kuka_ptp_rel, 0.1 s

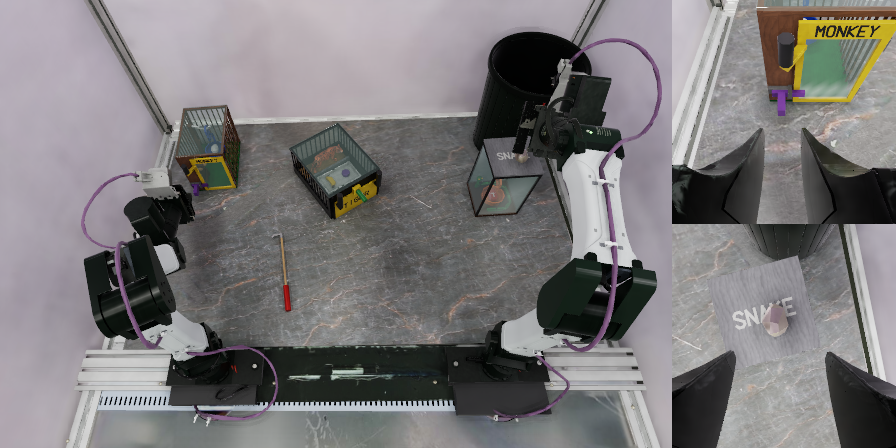R joints -12 86 86 -41 1 0, 398 -396 276, 75 -17 -64, -22 -98 0, 70. L joints 24 90 28 48 20 4, 395 422 121, 97 6 -22, 7 -100 1, 26. Camera -176 1 949, 50 4 -86, 0 -100 -4

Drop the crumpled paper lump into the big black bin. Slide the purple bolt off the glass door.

R: PTP_REL {A1 0.27, A2 0.42, A3 -1.76, A4 2.85, A5 0.09, A6 -0.10}
R: GRIP(70.4)
L: PTP_REL {A1 -0.66, A2 3.00, A3 1.61, A4 0.53, A5 -1.33, A6 0.48}
L: GRIP(26.4)
